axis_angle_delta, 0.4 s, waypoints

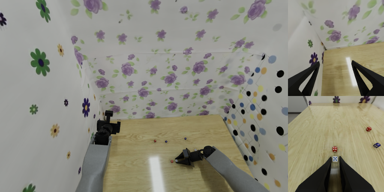R 434 -161 14, -4 84 -54, 100 5 0, 22. L 605 275 209, 79 6 -60, -4 -99 -14, 89. Base. Camera 156 60 930, 69 0 -73, 0 -100 0

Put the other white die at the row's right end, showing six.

right position: 0.0 0.2 0.1; rotation: -0.10 -0.48 0.87 0.2; gripper: 3.6
base: 0.0 0.0 0.0
